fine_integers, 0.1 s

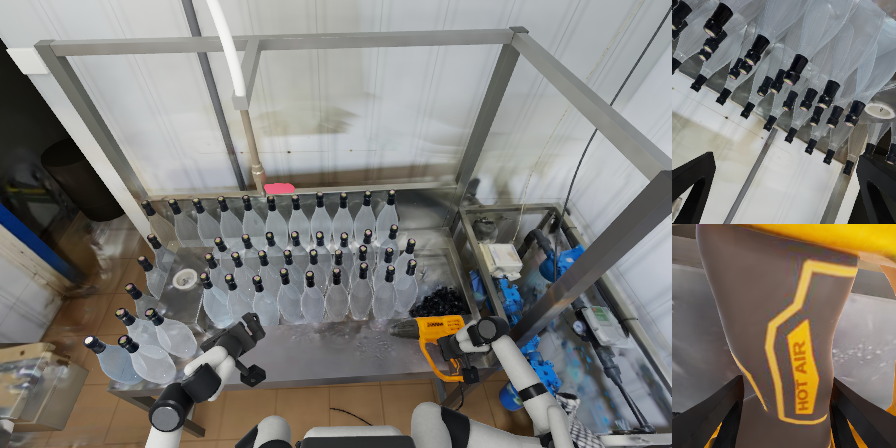R 320 -340 68, 16 3 -99, -20 98 0, 52. L 281 265 377, 78 -1 -63, -34 84 -43, 90. Camera -65 34 1158, 65 -1 -76, -2 -100 0
32004,-34012,6757,-2942,29625,274,5157,28150,26466,37656,-6470,21747,-3176,8959

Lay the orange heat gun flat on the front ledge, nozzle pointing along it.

31983,-34039,6734,-2934,29632,264,1009,28150,26466,37656,-6470,21747,-3176,8930
